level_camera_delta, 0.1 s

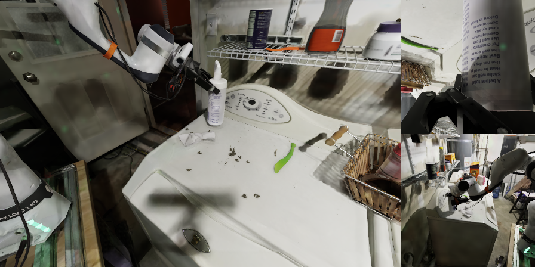R 61 262 660, 79 61 -5, 5 2 100, 75. Camera 444, -2 60 80, 100 4 0

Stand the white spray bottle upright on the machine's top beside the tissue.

R504511499501499499460
